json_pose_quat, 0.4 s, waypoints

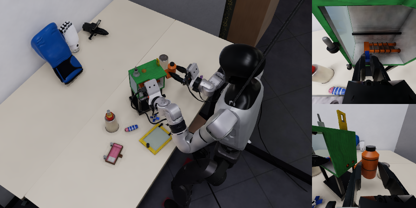R 313 -87 155, 100 0 9, 0 -100 0, 38. L 365 64 139, 80 -45 -39, -49 -87 -1, 10. Camera -96 729 1237, 29 -48 -83, -85 -52 0
{"right": {"position": [0.313, -0.087, 0.155], "rotation": [0.001, 0.674, 0.001, 0.738], "gripper": 0.038}, "left": {"position": [0.365, 0.064, 0.139], "rotation": [0.137, 0.806, -0.214, 0.534], "gripper": 0.010}}

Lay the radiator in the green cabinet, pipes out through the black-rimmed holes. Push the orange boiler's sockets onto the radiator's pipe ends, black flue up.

{"right": {"position": [0.312, -0.088, 0.155], "rotation": [0.001, 0.674, 0.001, 0.739], "gripper": 0.000}, "left": {"position": [0.362, 0.057, 0.139], "rotation": [0.137, 0.806, -0.212, 0.536], "gripper": 0.000}}
